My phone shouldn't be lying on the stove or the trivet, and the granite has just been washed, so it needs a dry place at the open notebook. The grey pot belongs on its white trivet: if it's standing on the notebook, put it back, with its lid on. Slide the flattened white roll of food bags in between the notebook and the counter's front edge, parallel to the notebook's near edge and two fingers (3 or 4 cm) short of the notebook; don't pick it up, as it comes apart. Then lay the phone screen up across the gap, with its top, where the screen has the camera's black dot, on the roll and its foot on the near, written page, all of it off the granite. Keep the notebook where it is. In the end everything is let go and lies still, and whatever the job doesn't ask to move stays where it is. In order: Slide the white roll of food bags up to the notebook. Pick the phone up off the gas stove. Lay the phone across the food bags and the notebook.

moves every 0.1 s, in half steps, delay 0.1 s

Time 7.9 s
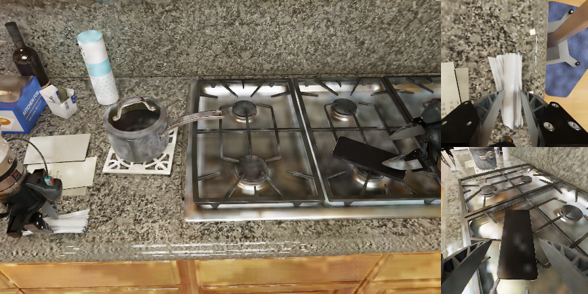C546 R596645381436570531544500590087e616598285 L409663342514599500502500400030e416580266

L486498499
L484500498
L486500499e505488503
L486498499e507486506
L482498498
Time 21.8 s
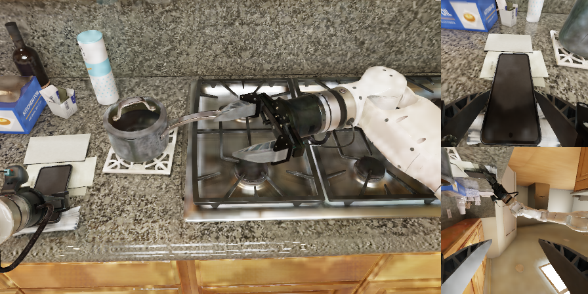C546 R501596346406499465535500406086e598602299 L403660356491573568599499513078e398586231

L498512502
Re504488501 L498508502
Re504488501 L498504502
hold
hold
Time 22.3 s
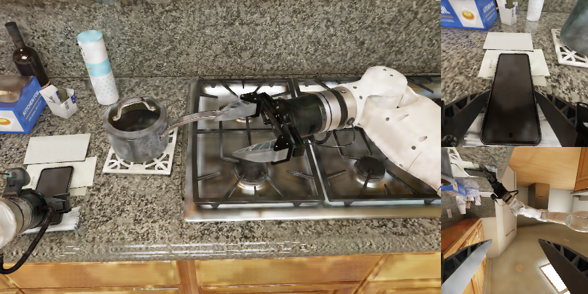C546 R501596346406499465535500406086e598601299 L403662357491573568599499513078e398587232

hold
hold
hold
hold
hold
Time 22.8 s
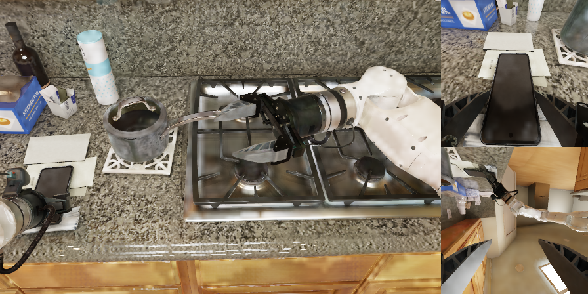C546 R501596346406499465535500406086e598601299 L403662357491572568599500513078e398587232

L500500498500498500514
L500500498500498500509
L502500500500500500508
hold
hold
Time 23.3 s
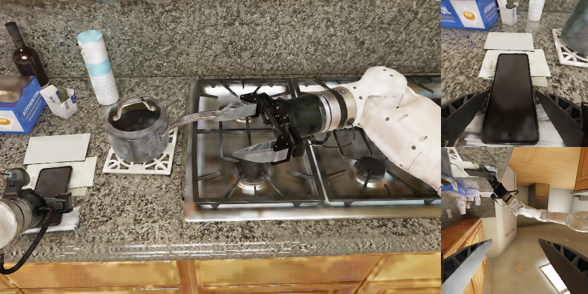C546 R501596346406499465535500406086e598600299 L403662357491572568599500514085e398587231

hold
L501484494
L501466488
L502438482
L505420477
L508404473
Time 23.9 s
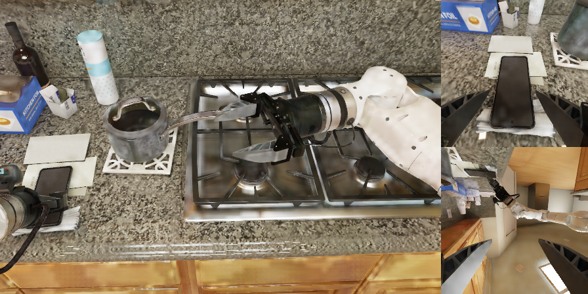C546 R501596346406499465535500406086e598600299 L403654353490573567599500514086e397585228

L509398469
L507418477
L507444487
L504476493
L500490498
